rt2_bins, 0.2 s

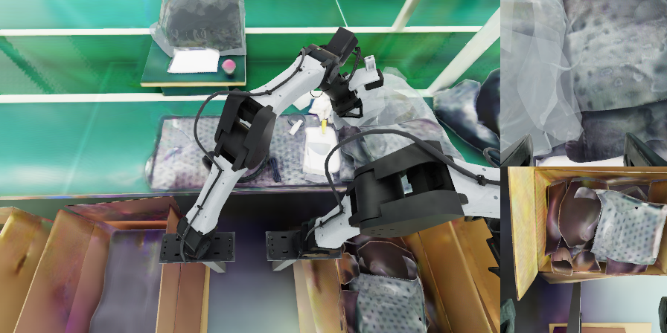R -37 -480 207, 0 -23 -97, -100 -1 0, 97. L 351 -313 194, -3 -76 -65, -100 0 4, 60. Camera -113 12 701, 47 -2 -88, -2 -100 1

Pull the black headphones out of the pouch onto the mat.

0 128 128 128 128 128 128 0 128 129 128 128 128 128 100
